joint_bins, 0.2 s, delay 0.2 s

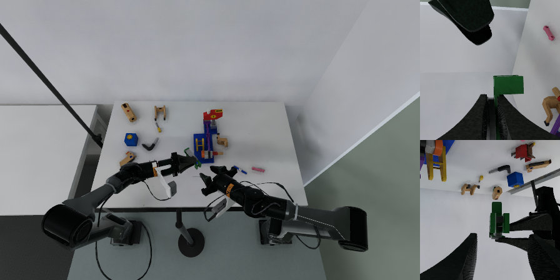R joints 74 58 -39 -49 30 -110, 166 -38 248, 61 61 -51, -63 76 15, 48. L joints -24 74 -29 68 -56 40, 216 20 236, 31 -94 -14, -11 11 -99, 12. Camera -120 -36 980, 50 -1 -87, 0 -100 1

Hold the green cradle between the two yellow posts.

119 141 128 119 114 137 131 127 128 128 127 128 128 0
